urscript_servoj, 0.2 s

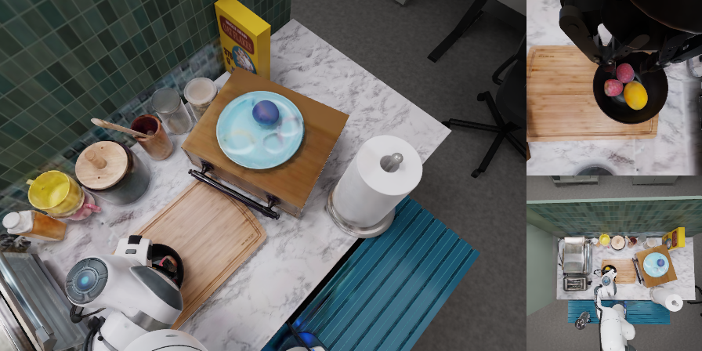R joints -7 -2 20 -152 0 151 14, 411 94 72, 0 0 -100, 1 100 0, 61. Camera 207 -92 938, 26 -24 -94, -71 -70 -1
servoj([-0.1238, -0.0264, 0.3410, -2.6553, 0.0031, 2.6358, 0.2418])
rq_move(73)

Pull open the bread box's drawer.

servoj([-0.1174, -0.1069, 0.3389, -2.6482, 0.0497, 2.5529, 0.2050])
rq_move(74)
